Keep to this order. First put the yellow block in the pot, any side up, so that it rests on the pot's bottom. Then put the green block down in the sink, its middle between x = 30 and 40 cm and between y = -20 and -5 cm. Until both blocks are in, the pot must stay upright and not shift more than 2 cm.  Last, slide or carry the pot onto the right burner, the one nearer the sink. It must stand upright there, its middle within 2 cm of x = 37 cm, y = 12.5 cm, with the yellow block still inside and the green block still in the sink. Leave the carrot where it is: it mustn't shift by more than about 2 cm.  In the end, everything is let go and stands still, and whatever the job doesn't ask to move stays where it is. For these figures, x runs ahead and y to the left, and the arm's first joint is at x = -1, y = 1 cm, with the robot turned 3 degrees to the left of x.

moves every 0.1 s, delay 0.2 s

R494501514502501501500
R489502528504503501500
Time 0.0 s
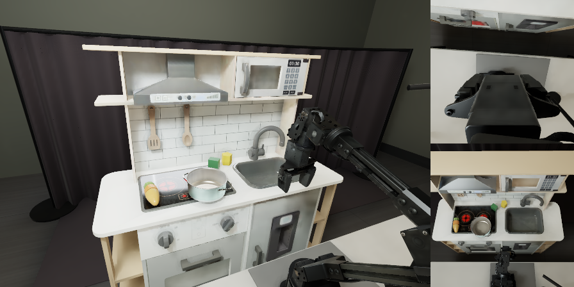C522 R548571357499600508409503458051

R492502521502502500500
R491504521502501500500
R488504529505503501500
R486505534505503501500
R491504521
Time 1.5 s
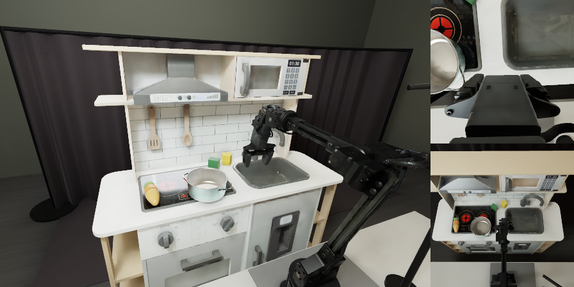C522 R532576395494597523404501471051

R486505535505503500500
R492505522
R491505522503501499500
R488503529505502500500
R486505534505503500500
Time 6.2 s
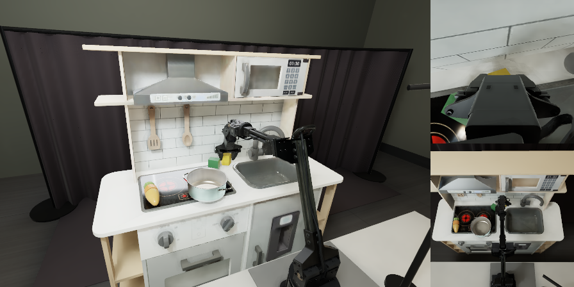C522 R515593440493591541401500483038

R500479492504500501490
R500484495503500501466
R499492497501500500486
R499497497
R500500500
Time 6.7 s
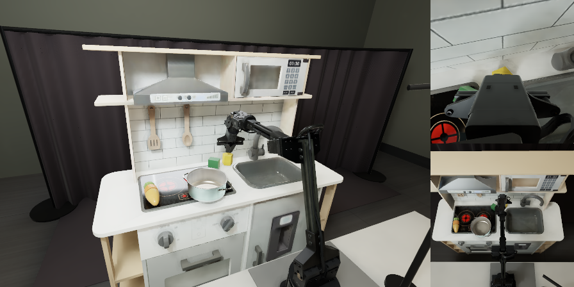C522 R516584438492589545401499485000

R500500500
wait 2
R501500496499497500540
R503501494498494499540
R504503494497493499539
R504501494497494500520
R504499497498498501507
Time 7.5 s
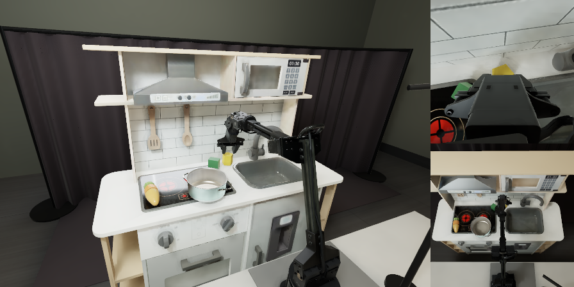C522 R516585437492590544402501479037

R503499498
R501498498
R501499498
R501499498
R501500498
hold
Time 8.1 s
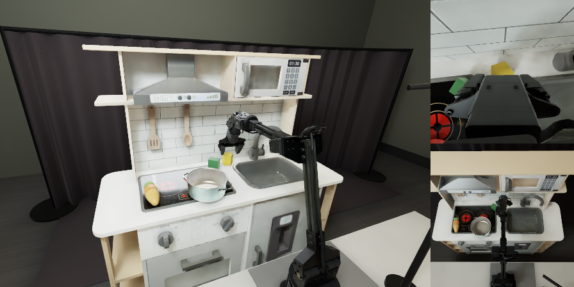C522 R517586436490590542403501475049

hold
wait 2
R499509503
R499515507
R498515507
R498513507
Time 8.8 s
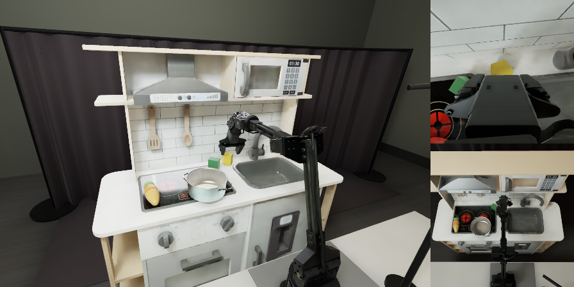C522 R517586436490591541403500476049

R498514506
R499512505
R499511505
R499509504
R498509504
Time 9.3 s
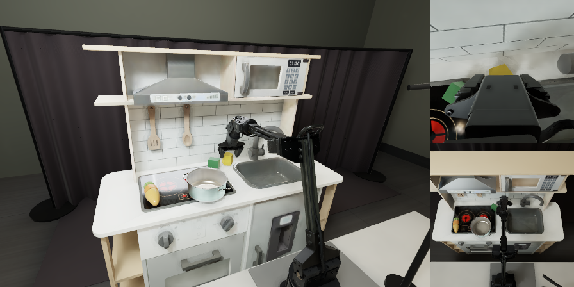C522 R516590438490590542403500476049

R498509505
R500509504
R500505503500500500460
R499503502500499500460
R499503502500499499463
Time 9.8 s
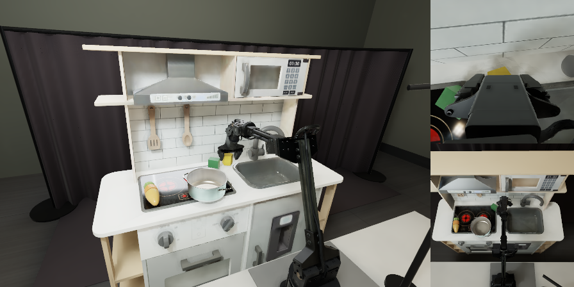C522 R516593439490590541403500476044

R499503502500500500463
R499503502500500500463
R499504501
R500504501
hold
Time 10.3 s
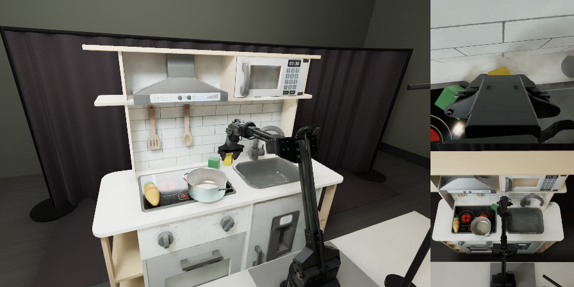C522 R516593439490590541403500475038

hold
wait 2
R498487495
R495475490
R496471485
R497471484
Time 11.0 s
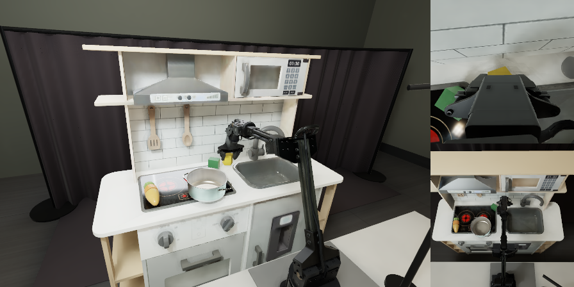C522 R516593439490591540403500475038

R496474485503499501490
R496480487
R497488492
R497490495
R497492495
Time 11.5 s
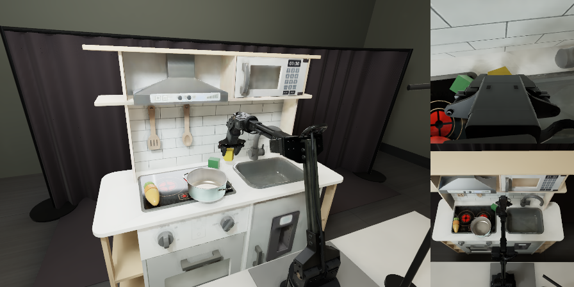C522 R516586435490591540403500476038

R497492495
R497492495
R497492496
R497494497
R499497498
hold
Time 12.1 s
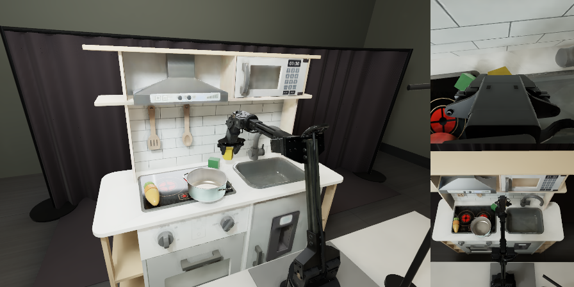C522 R515585434489591541403499475038

hold
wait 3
R500491491503499501490
R500481482506497502490
R497474474504495501490
R494474470500494500490
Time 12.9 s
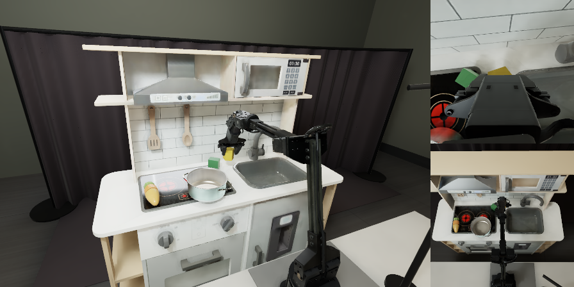C522 R516583431489591541403500475038

R494480471498494499490
R488488470499493500490
R483494468500493501490
R480496468500494501490
R479497468501494500490
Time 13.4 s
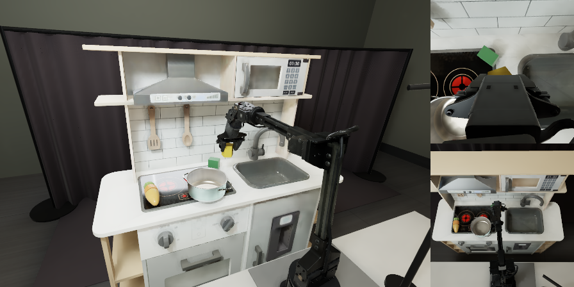C522 R514575419487591540405500468038

R478498468501493500490
R478497468501494501490
R477498469501493501490
R475500469501491501490
R480500476501493500490
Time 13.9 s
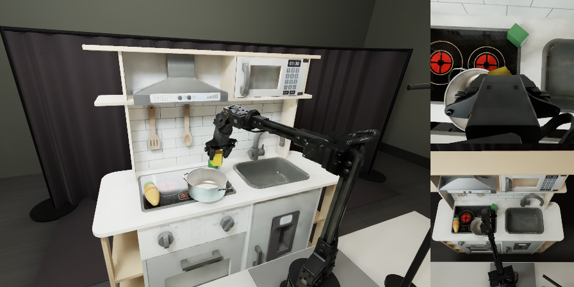C522 R504575401484591537409500459038

R485508483501495500490
R489518488501497501490
R492524492
R496523497
R498516499
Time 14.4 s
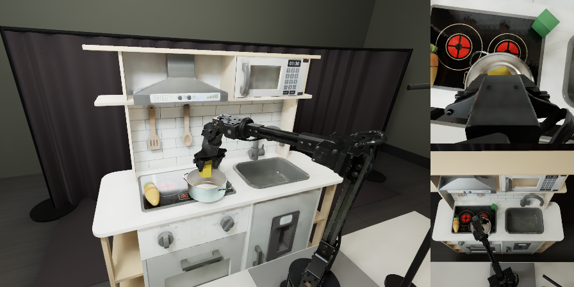C522 R497580392481591536412500453038

R498513500
R498513501
R498514500
R498511501
R498509501
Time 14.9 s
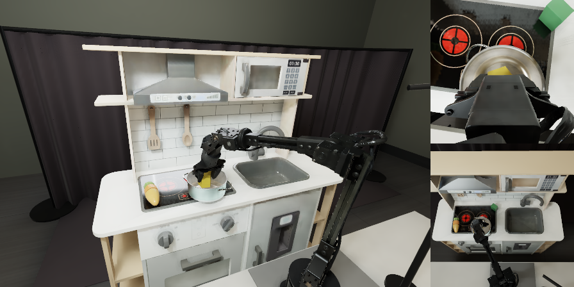C522 R496587391480591537412500452038

R499506501
R499507501
R499508501
R499510501
R498508501
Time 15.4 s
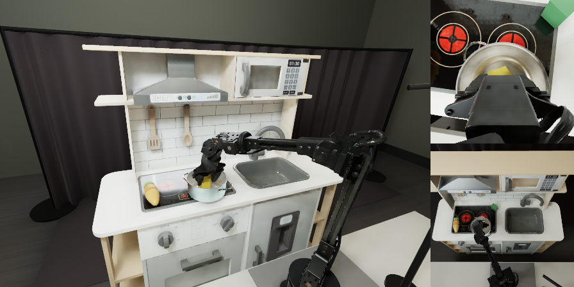C522 R496589391479590537412500452038

R498505501500500500514
R499502501500499500513
R499502501500499500511
R498502501
R498502501
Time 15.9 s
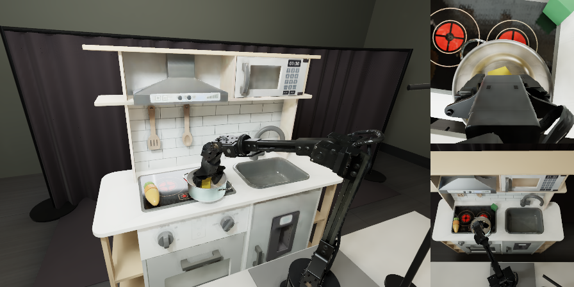C522 R496592391480591537412500453048

R499501501
hold
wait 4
R501483500501495500500
R503466500501490501500
R504462505501487503500
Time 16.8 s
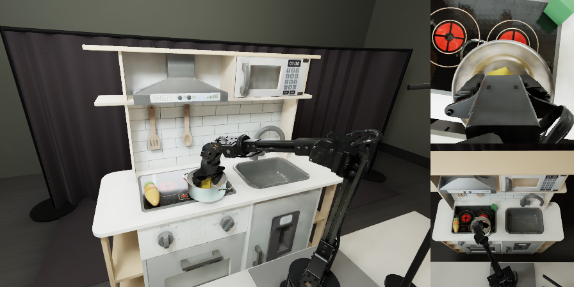C522 R496592391480591537413501450049

R508464511501485504500
R513478523501486503500
R517488533501487503500
R519498538500490502500
R520504540499492501500
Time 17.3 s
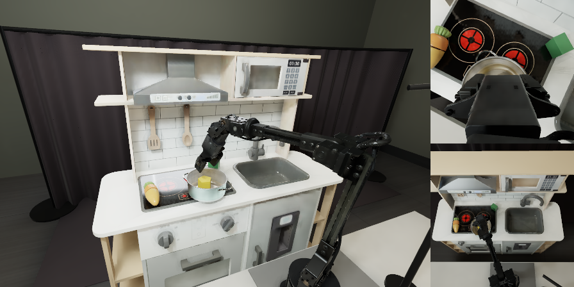C522 R496579394467589532432501427049

R517507533498494500500
R516508532498494501500
R515508533499491502500
R514509532499493501500
R512508522498497500500
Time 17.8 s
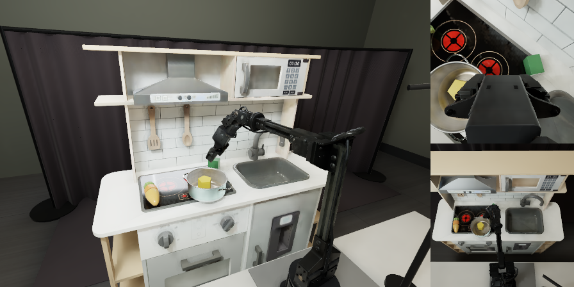C522 R502578412457587525452502412049

R507507517498496501500
R505505516499494501500
R506507515498495501500
R505507513498496501500
R504504510499497501500
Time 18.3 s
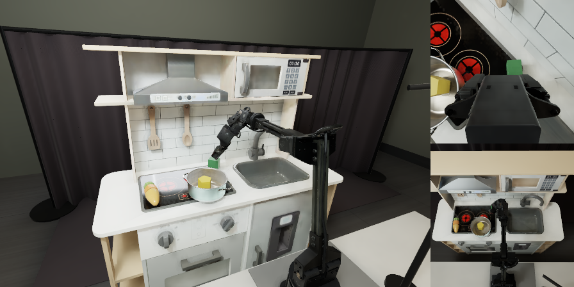C522 R505581422454587520464502407049

R504503508499498501500
R503503506499498501500
R503504506499497500500
R502504506499497501500
R502504506499498501500
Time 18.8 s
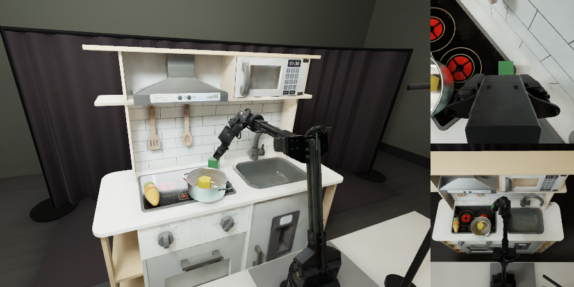C522 R505583426452586517469502405049

R503502504
R503500502
R503499501
R503498500
R503499500
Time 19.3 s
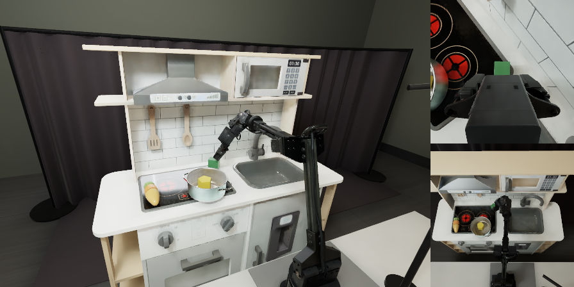C522 R505585428452586515473502404049

R503498500
R502499500
R501498500
hold
hold
hold
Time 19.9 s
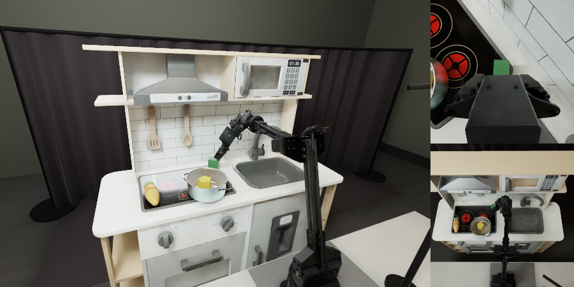C522 R506585428452586515472501404049

R493509500
R487518500
R485523500
R484527499
R485521498
R487516498
R492510498499499500460
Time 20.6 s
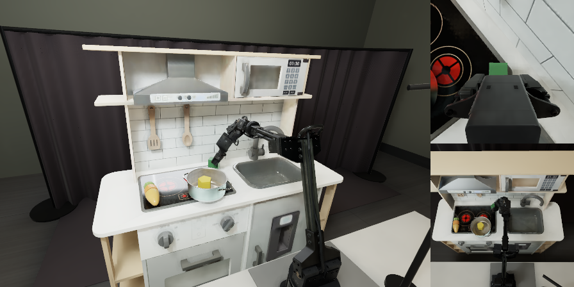C522 R504591430451586516470501404049

R494507497499498500460
R495504497500498500464
R495504498500499500474
R496504498499500500474
R496503497499499500474
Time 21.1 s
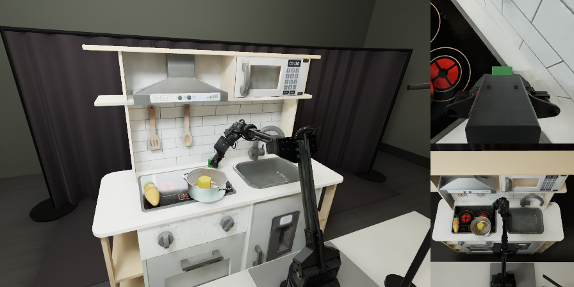C522 R502594430451586515472501404026

R503490498
R510475499
R516471500
R521471502
R520479502502502500490
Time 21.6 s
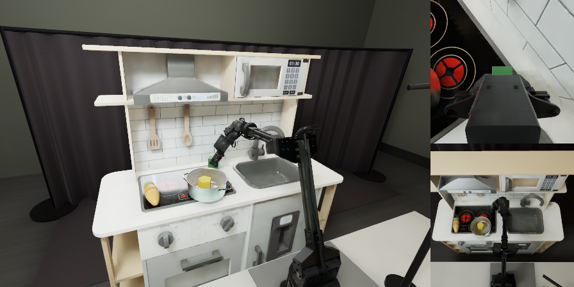C522 R502592428451586511475498403026

R516484502502503500490
R511490502
R507494502
R506495502
R506495502
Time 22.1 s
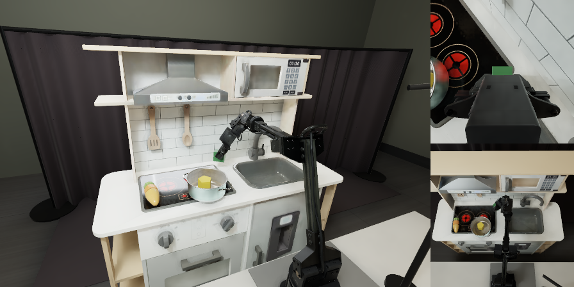C522 R506586428451586512474498404026

R506495502
R506495502
R504496501
R502497501
hold
hold
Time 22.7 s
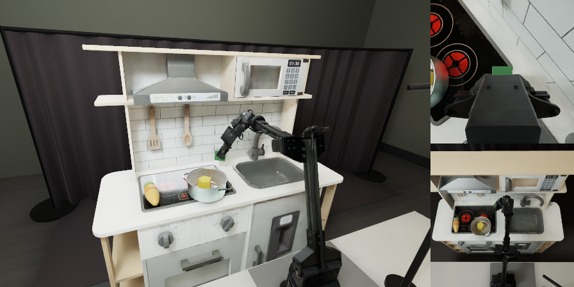C522 R507585428451586513473499404026

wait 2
R515503499500506500490
R530506500501512499490
R524504500500509499490
R526502501500510500490
R532504499500513500490
R533505499500514500490
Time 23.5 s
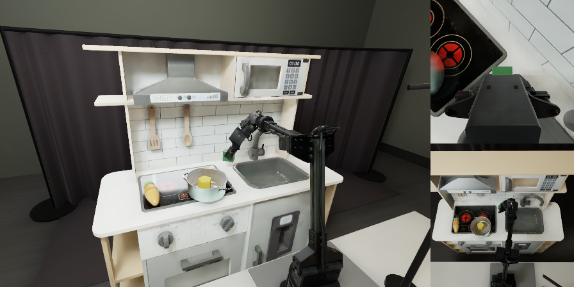C522 R515586428452586518463499407026

R535503501501515500490
R536503500501515499490
R533504499500513499490
R534504499500514500490
R538506500500516500490
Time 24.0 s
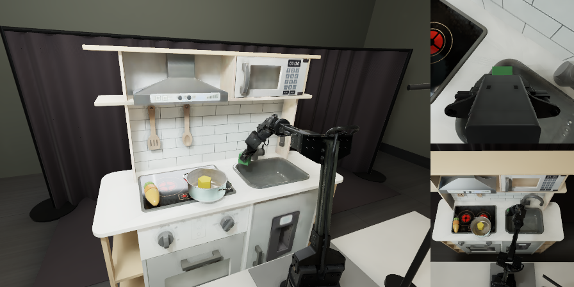C522 R529587427457586527445498416026

R534505499500514499490
R534508499500515499490
R535511499500517500490
R527509499500512500490
R519515499500507499490
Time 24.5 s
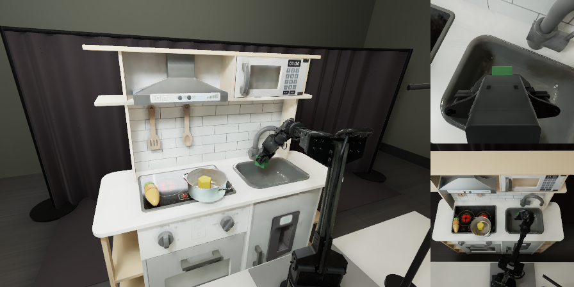C522 R545589427464586536427499432026

R514523499500504499490
R509531498
R504531499
R501523500
R500520499
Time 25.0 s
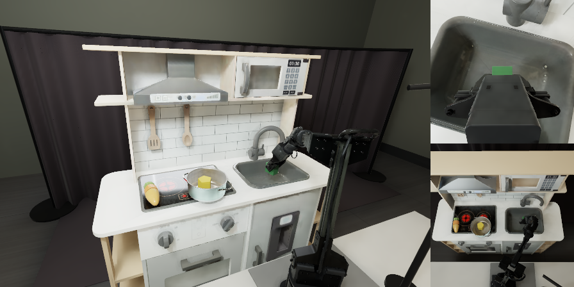C522 R555597427471586542419501442026

R499519499
R499519499
R500516499
R499513499
R499513499
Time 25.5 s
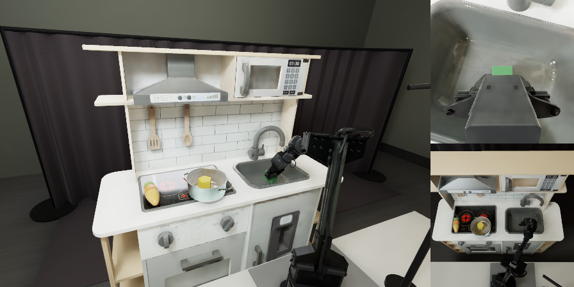C522 R555605426471586542419501442026

R499513499
R499513499
R499512499
R500509499
R500506499499500500518
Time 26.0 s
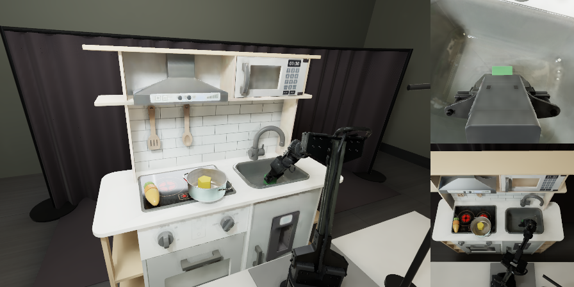C522 R555609427471586542419501442026

R500505499500500500518
R500505499500501501515
R499505499
R500504499
R500504499
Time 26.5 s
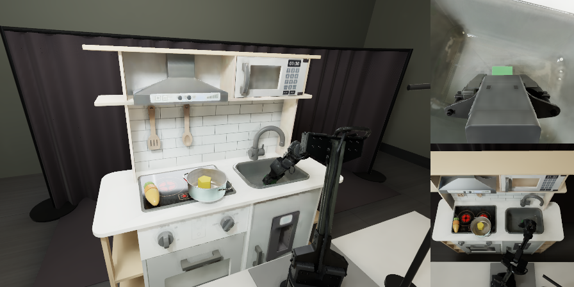C522 R555610426471586542419501442043

R499503500
hold
hold
hold
hold
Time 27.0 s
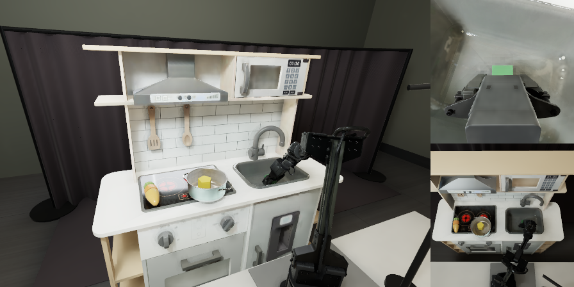C522 R555611426470586542418500442043

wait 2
R499482499498500498500
R498465498497500498500
R496449496498498496500
R495440494498498495500
R480448486497498494500
R466460478497498494500
R459472477498496496487
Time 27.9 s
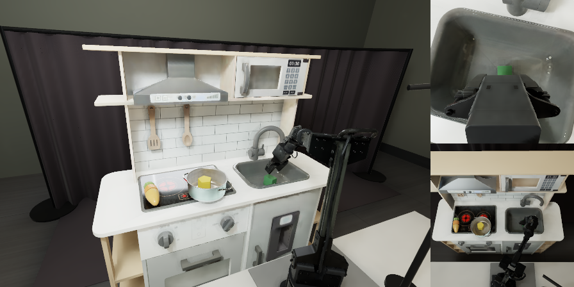C522 R556597424473590535417497444043

R460480480499496496487
R464486479498497496492
R476490486499496497500
R476491485498497497500
R472491481497499497500
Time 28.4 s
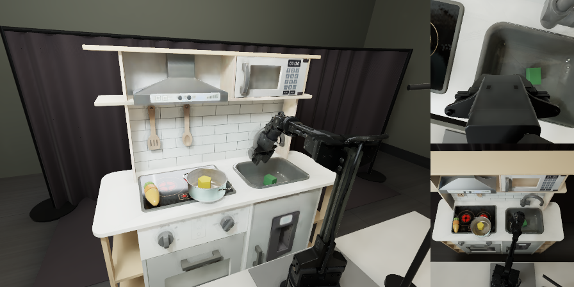C522 R539584415479593529417499444031

R465487478498497497500
R476490485499496497500
R476492486499497497500
R472492483499499497500
R468491481499497497500
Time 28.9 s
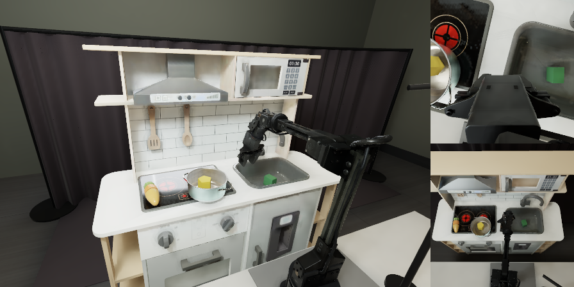C522 R528582407482596523417498444030

R476492486500497498500
R480497489499497498500
R483501490499499497500
R483502491499498497500
R485502491499498498500
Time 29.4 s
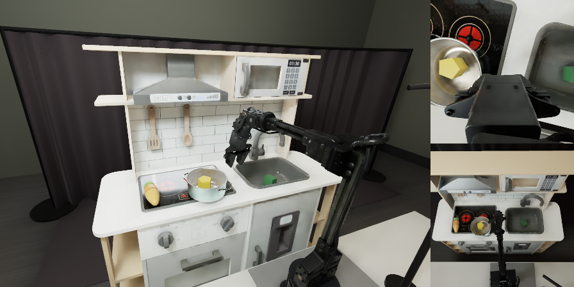C522 R517580401484597520417498444030

R488502493
R491501495
R493502496500499498500
R494504496
R494505496499499498500
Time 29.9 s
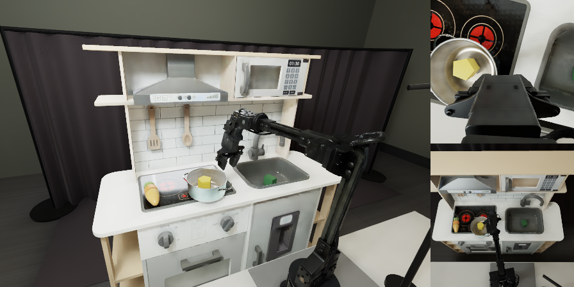C522 R512580398485597519418498443030

R494505497
R496504497
R497502497
R498501499
hold
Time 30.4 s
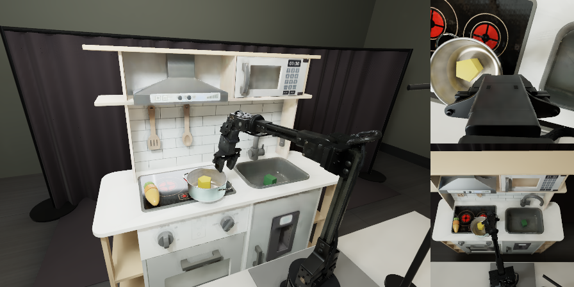C522 R510582397486598517418498443030

hold
hold
hold
hold
hold
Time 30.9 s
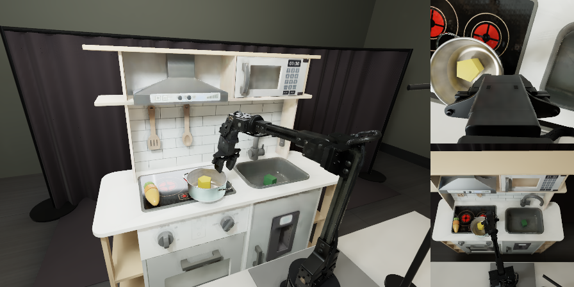C522 R510582397487598517418499443030

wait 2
R500506501
R500513503500500499500
R499518503
R498520503
R499515501
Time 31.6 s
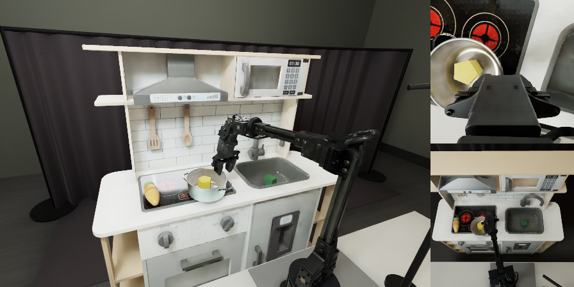C522 R509584397487597518418500442030

R500510501
R500505501500500499469
R500502500500500500469
R500501500500500500484
R500501500500500500492
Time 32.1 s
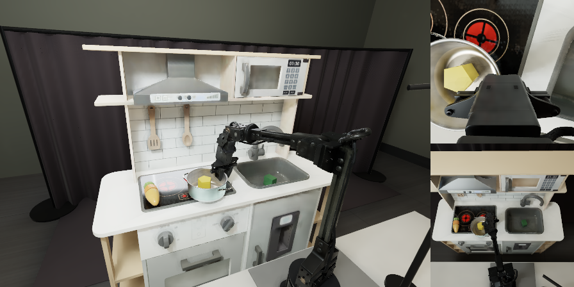C522 R509591399488598518418501442016

R500501499499500500492
R500501499499500500492
R502489503
R504477507
R502478510
R499483510
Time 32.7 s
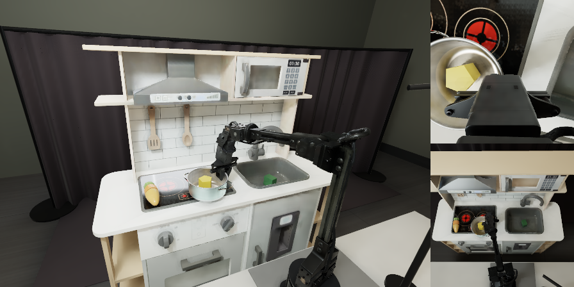C522 R509590399489598516418501442008

R501490506
R502494504
R502495503
R502496503
R503495502
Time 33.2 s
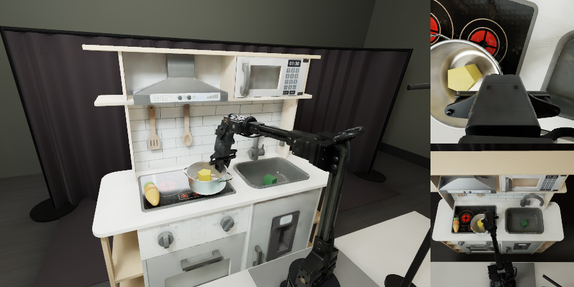C522 R508585401489598516419501442008

R503495502
R502496502
R501497501
R500498500
R500497500
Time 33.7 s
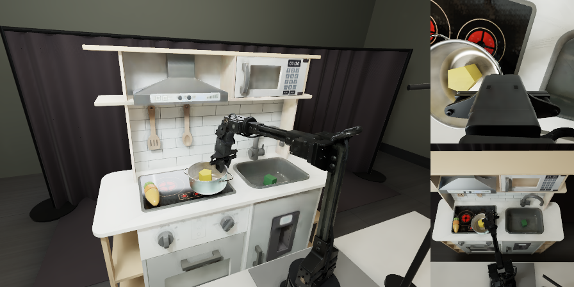C522 R508586401490598516418501442008

hold
hold
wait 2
R497500513
R494501527
R496505521
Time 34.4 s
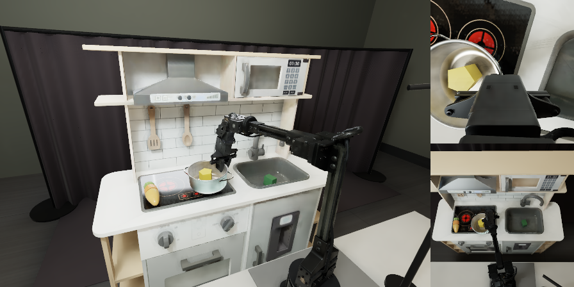C522 R508584402489598517419501442008

R497512518
R496512519
R496509520
R498509512
R499512506
